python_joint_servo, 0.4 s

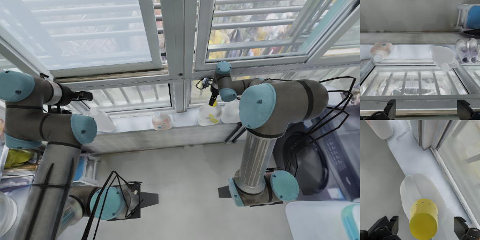R joints 92 -60 111 -140 -90 122, 551 -198 334, -1 0 -100, 86 -50 -1, 83. L joints 81 -119 119 -114 -86 -7, 403 446 707, 42 1 -91, 0 100 1, 88. Camera -7 56 1339, 40 -2 -92, -9 -100 -1
right.servo_j([1.607, -1.054, 1.935, -2.439, -1.570, 2.135])
right.gripper.move(0.083)
left.servo_j([1.422, -2.079, 2.072, -1.986, -1.497, -0.124])
left.gripper.move(0.088)

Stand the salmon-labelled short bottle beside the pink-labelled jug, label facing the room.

right.servo_j([1.551, -1.220, 1.986, -2.328, -1.570, 2.080])
right.gripper.move(0.082)
left.servo_j([1.644, -1.662, 2.074, -2.209, -1.609, 0.185])
left.gripper.move(0.079)
